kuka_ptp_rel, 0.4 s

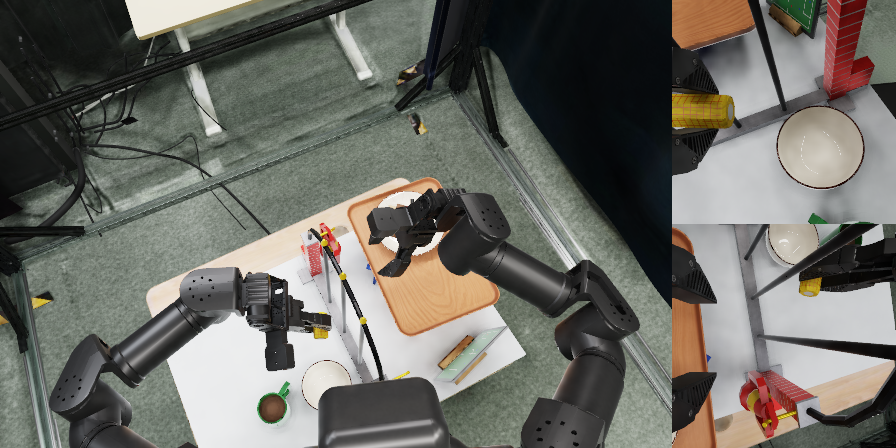R joints -56 -43 53 -111 1 51 84, 463 -82 251, -3 41 -91, 99 15 3, 67. L joints -57 53 -68 -111 -28 -38 -62, 347 64 175, 6 -47 -88, 8 88 -46, 31. Camera 17 39 1359, 44 -3 -90, -11 -99 -2

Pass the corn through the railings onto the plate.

R: PTP_REL {A1 -5.61, A2 3.00, A3 6.10, A4 -1.63, A5 3.21, A6 2.81, A7 4.17}
R: GRIP(66.6)
L: PTP_REL {A1 2.11, A2 4.71, A3 4.38, A4 -1.27, A5 3.92, A6 5.40, A7 5.83}
L: GRIP(0.0)
